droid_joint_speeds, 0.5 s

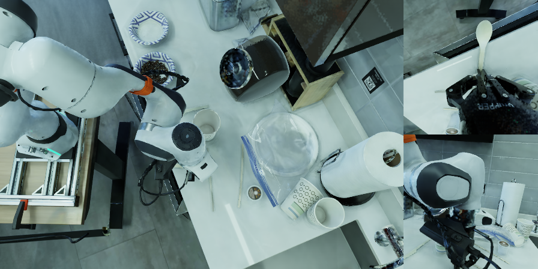R joints -6 11 -6 -137 3 149 -15, 491 -113 14, -1 0 -100, 1 100 0, 10. Camera 533 -333 1071, -1 30 -95, 100 2 0

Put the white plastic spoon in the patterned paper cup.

[0.01, -0.54, 0.07, -0.25, -0.62, 0.29, 0.96, 1.00]
